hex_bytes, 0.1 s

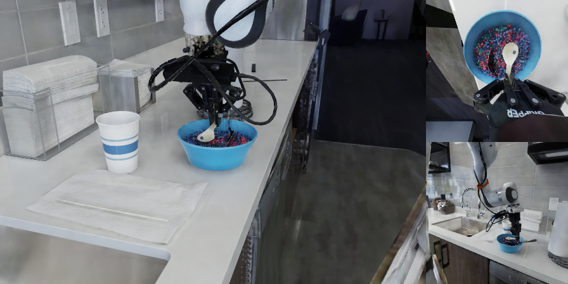R 6 306 849, 10 97 21, -94 2 34, 10. Camera 380, 0 39 92, 100 0 0

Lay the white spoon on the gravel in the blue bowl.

7FF8007FA7F380B7FEFEA
